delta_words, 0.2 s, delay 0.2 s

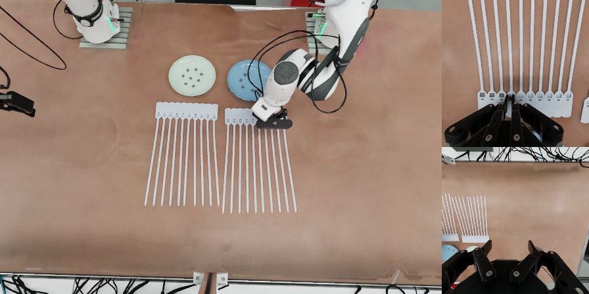R -497 614 289, 0 100 9, -100 -1 5, 89. L 196 1001 445, 1 100 1, -100 1 2, 12. Camera 1022, 1 95 31, 100 -1 0

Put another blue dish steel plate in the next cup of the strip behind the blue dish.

L left 1 up 4 near 4 cw 1 close 1
